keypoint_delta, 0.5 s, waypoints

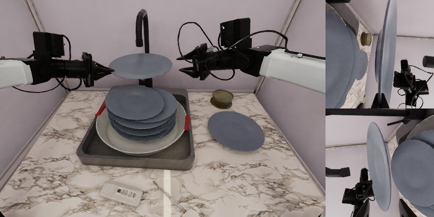R 69 242 533, -79 33 52, 28 94 -18, 37. L -183 273 535, 85 26 46, 22 -96 15, 3. Camera 563, 1 64 77, 100 -2 0

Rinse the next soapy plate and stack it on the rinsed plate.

R473517510493499494498507491 L500500500499504499501496501
